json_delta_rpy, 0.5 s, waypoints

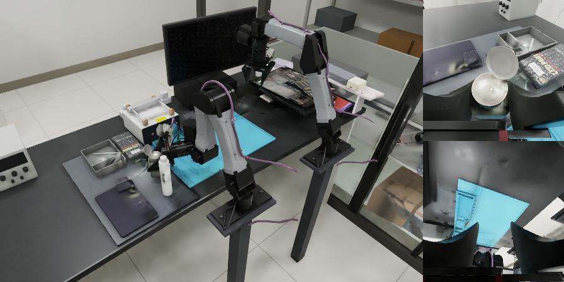R 374 -161 195, 6 -12 -99, -91 -41 0, 63. L 330 391 60, 40 91 -8, 91 -40 0, 53. Camera -489 728 846, 62 -47 -62, -60 -80 0

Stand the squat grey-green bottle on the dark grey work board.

{"left": {"position": {"x": 10.6, "y": 14.1, "z": -2.2}, "rotation": {"roll": 0.5, "pitch": -1.6, "yaw": -0.4}, "grip": 0.14}}
